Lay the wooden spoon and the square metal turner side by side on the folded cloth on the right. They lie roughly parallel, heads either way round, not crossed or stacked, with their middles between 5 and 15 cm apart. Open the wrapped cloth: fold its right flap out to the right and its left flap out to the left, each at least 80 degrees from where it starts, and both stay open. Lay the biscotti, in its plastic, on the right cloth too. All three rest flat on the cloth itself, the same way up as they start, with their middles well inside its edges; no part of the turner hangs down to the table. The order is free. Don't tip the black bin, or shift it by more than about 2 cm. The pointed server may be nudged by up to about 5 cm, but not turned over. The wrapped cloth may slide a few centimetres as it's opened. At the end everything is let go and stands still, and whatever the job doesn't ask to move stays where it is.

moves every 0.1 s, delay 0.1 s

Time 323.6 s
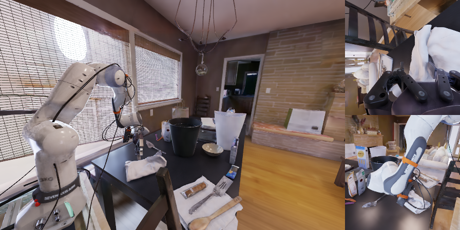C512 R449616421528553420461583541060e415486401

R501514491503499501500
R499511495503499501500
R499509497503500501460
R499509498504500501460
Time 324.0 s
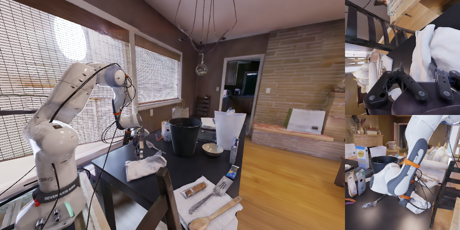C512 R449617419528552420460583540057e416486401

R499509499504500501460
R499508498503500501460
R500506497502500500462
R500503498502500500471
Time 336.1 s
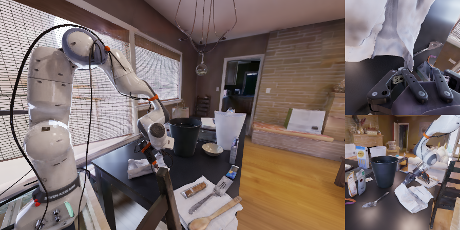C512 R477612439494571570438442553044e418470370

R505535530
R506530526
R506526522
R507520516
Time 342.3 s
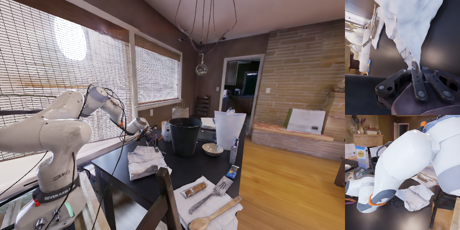C512 R473627461549554432443579522007e378523428

R499494497
R494494500
R493495501
R495495501
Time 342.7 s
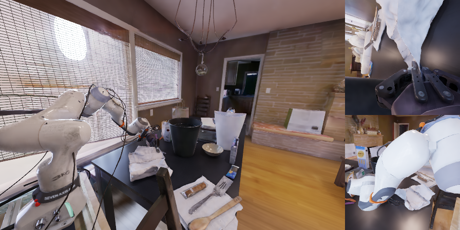C512 R474627460549554431443580522007e380523428

R497495500
R499496499
R500498498
R500500497
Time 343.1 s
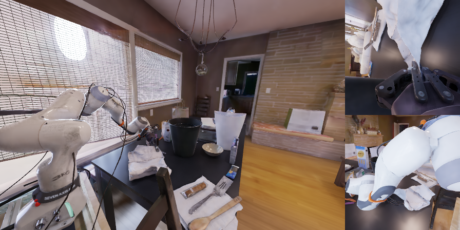C512 R473625461548554431443579523007e380522428

R500500497
R500500497
R500500497
hold
hold
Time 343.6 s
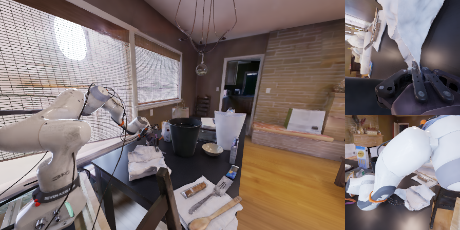C512 R473626460548554431443579522007e380522428

hold
R502499501
R502500502
R502500502
R502500502
R502500501
R502500501501500500520
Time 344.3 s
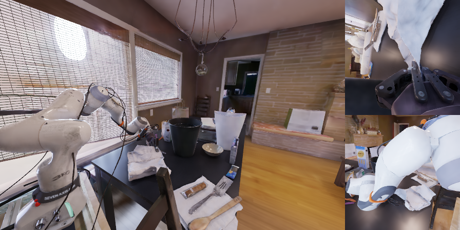C512 R473625460548554431443579522007e380521427

R502501501501500500520
R501501501501500500519
R500502501500500500511
hold
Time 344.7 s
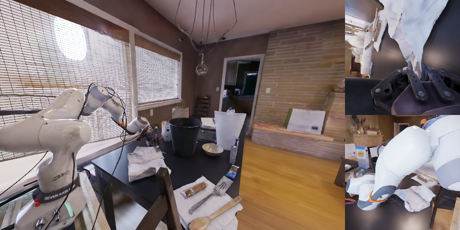C512 R473625460548554431443579522027e380521427

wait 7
R494495508
R488489516
R481479526
R474471532
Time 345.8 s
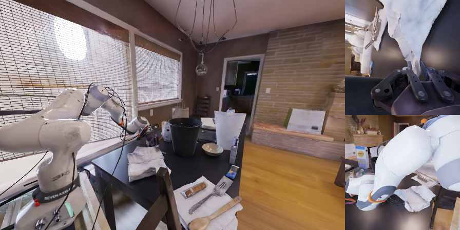C512 R471624463549554432443579522026e379521427

R469460525508504501516
R467452516516508503516
R466443501524512505533
R464438488529514507524
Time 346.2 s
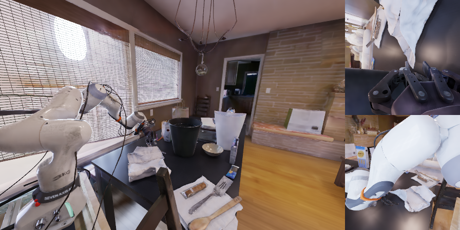C512 R464613472549560437445577532043e377512423

R465444481530514509534
R464452476529513510529
R466465476525511509529
R469473478522509508520
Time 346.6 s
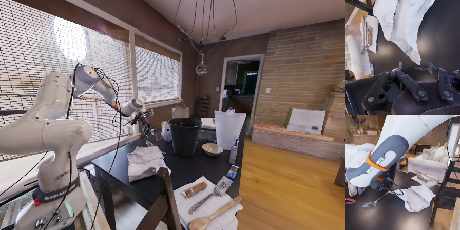C512 R458595470539578451447562557075e375492410

R474482483516507506514
R480487486512505504505
R488492490507503503500
R495495493504502501500
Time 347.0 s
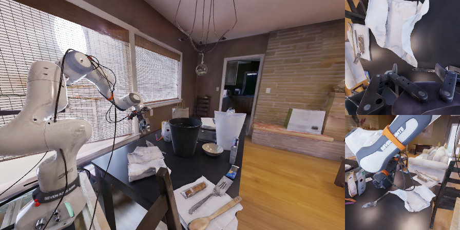C512 R451591467532586460447551568089e377480400

R499497495
R502497497
R502496498
R502496498
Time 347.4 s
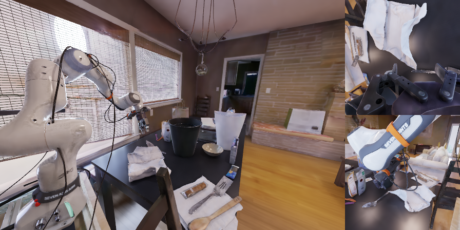C512 R450591466531587461448550569089e378479398

R501495499
R501496499
R500497499
hold
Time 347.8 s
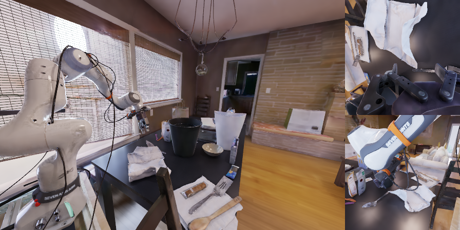C512 R451590466532587462448550570089e378478397

hold
hold
hold
hold
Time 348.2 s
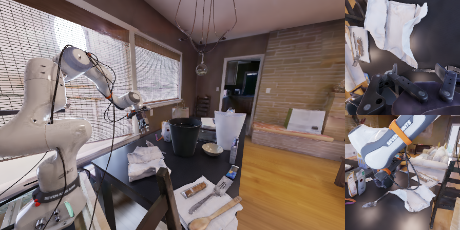C512 R451590466532587462448549570089e378477396

hold
hold
hold
hold
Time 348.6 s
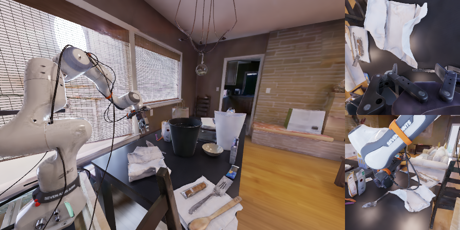C512 R451590466532587462448549570089e378477396

hold
hold
hold
hold
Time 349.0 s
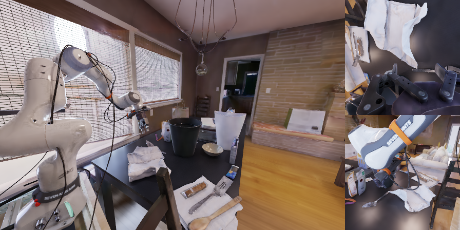C512 R451590466532587462448549570089e378477396

hold
hold
hold
hold
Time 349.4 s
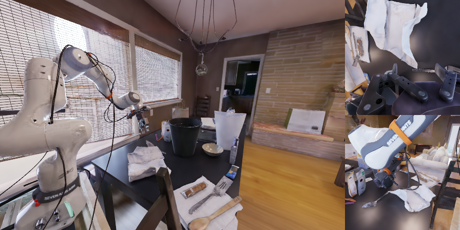C512 R451590466532587462448549570089e378477396

done
